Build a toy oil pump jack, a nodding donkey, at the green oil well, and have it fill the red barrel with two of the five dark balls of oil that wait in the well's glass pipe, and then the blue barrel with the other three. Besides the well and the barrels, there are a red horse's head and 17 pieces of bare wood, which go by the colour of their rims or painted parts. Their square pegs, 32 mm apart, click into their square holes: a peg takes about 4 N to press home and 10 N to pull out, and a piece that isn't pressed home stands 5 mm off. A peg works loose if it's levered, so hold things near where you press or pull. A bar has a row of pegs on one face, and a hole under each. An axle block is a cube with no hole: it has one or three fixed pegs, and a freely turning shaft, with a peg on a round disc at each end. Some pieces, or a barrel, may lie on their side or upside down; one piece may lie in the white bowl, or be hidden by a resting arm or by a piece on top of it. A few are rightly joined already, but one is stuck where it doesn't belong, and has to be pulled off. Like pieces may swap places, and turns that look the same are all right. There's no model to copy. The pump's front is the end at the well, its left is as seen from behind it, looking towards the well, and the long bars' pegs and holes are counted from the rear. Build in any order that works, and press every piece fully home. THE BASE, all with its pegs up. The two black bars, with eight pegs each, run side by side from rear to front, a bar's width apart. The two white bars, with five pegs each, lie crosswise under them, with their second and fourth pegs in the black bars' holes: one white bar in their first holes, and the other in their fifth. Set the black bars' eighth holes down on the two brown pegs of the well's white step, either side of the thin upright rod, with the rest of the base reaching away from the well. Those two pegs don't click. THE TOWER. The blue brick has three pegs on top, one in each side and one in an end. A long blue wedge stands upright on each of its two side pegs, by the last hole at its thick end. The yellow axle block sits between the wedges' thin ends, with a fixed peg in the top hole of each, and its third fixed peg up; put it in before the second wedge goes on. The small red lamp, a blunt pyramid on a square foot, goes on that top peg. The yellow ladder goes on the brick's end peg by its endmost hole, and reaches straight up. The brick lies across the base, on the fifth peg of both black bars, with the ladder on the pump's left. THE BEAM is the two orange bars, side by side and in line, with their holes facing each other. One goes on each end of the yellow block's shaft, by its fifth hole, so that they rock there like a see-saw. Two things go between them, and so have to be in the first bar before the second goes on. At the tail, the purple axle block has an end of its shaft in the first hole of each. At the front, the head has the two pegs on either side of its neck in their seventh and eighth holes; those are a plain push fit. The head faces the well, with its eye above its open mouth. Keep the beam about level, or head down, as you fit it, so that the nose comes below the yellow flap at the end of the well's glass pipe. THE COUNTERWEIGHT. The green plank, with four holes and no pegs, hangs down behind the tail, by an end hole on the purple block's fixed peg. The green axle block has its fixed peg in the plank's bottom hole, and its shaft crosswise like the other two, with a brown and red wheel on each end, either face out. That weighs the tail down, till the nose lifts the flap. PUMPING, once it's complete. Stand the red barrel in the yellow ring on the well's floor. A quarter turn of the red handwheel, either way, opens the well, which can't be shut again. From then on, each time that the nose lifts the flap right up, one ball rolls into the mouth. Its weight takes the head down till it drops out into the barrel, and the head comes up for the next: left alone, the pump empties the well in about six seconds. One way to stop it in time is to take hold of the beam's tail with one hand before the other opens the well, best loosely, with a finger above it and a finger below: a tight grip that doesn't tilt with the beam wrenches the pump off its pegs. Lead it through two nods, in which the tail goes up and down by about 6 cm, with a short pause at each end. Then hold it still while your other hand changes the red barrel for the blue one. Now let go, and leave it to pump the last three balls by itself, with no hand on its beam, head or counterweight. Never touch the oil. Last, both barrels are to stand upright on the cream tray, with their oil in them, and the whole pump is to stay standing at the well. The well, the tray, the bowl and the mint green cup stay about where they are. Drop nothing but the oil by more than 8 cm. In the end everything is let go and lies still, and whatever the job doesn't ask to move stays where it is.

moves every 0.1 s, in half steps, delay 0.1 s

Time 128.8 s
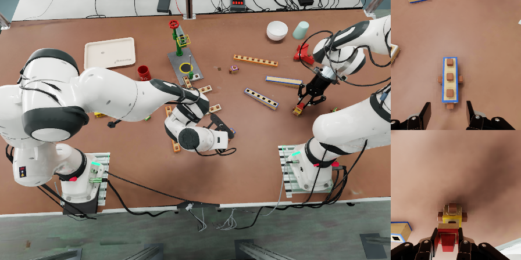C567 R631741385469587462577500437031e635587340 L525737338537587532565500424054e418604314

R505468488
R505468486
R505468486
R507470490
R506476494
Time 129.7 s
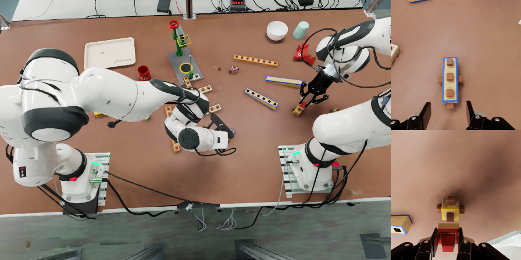C567 R631737384469587462577500437031e635586334 L525737338537587532565500424054e418604314

R502506500
R502504502
R504504504
R502504504
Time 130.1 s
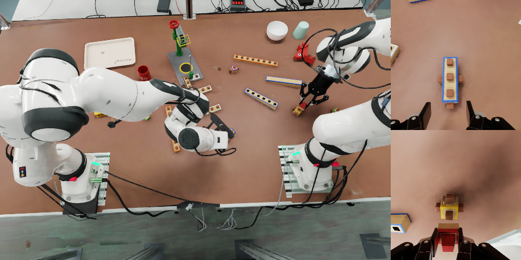C567 R631737383469587462577500437031e635586334 L525737338537587532565500424054e418604314

R502504504
R502504504
R502504504
R502504504
R502504504
R502504504
R500504502
R500504502
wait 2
R500506502502502500490
R498508502502504498490
R498508500
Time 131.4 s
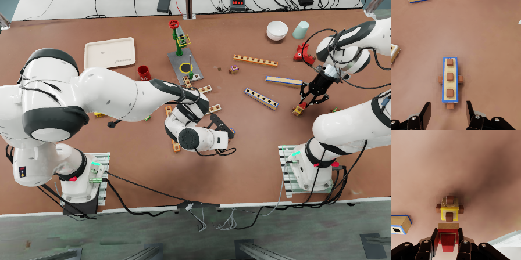C567 R631737384470588463577500437031e635586334 L525737338537587532565500424054e418604314

R496508498
R494506496
R494506496
R494504496
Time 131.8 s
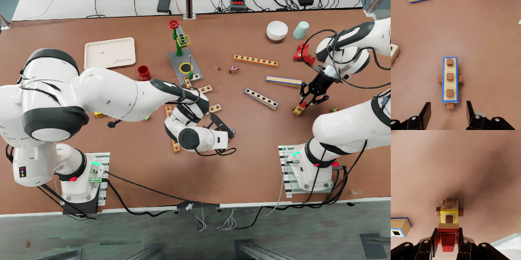C567 R632738384470588463577500436031e635586335 L525737338537587532565500424054e418604314

R494504496
R494504496
R492504496
R492504496
R492504498
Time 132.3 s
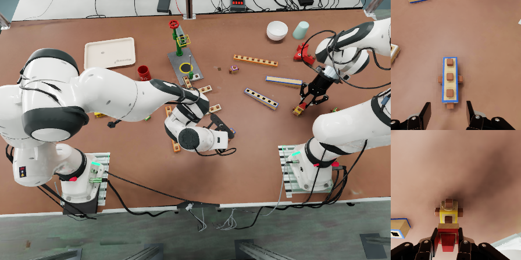C567 R632739384470588463577499436031e635586335 L525737337537587532565500424054e418604314

R494502500
R494502502
R494502504
R494502504
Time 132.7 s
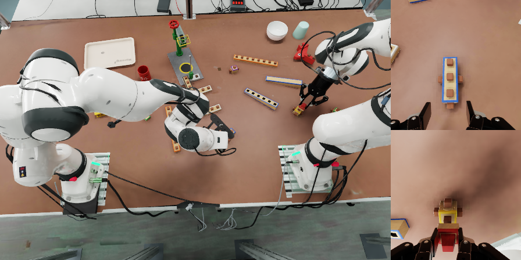C567 R631739383470588463577499436031e635586335 L525737337537587532565500424054e418604314

R496504502
R498504502
R498504500
R498504500
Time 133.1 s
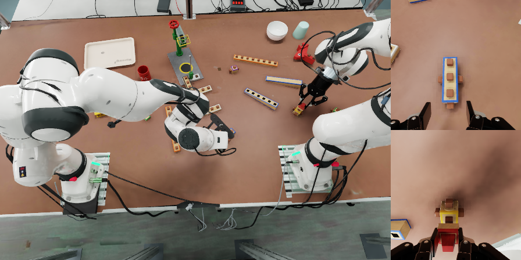C567 R631740383470588464576499435031e635587335 L525737337537587532565500424054e418604314

hold
R498504502
hold
R500504502
